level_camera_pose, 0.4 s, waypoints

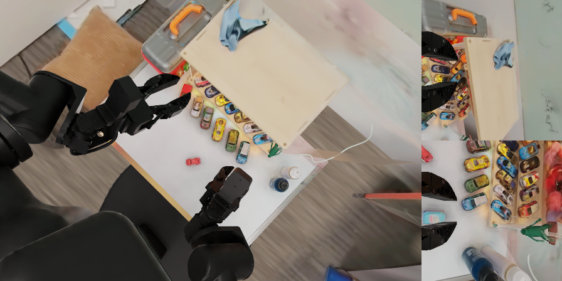R 61 1036 -4, 35 83 43, 77 0 -64, 37. L -77 829 190, 69 55 47, 57 -2 -82, 36. Camera 1097, -1 100 9, 100 1 0
R515759249535583543577500436037 L481707298569555547557498418036

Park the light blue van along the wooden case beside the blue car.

R516760244537584541575500433038 L481707298569555547557498418037
